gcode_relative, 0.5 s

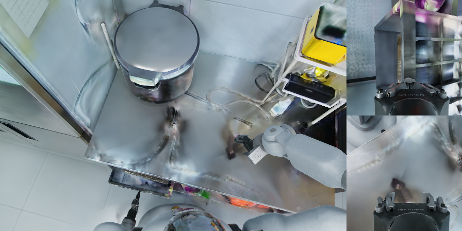R 353 -271 750, 21 17 -96, 74 61 27, 63. L 231 224 249, 87 -23 -44, -42 12 -90, 0. Camera 65 41 1821, 39 -2 -92, -3 -100 1

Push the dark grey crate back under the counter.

T1 G91 G1 X0.0 Y0.0 Z0.0 A0.0 B0.0 C0.0 S63.7
T2 G91 G1 X27.7 Y-8.1 Z0.1
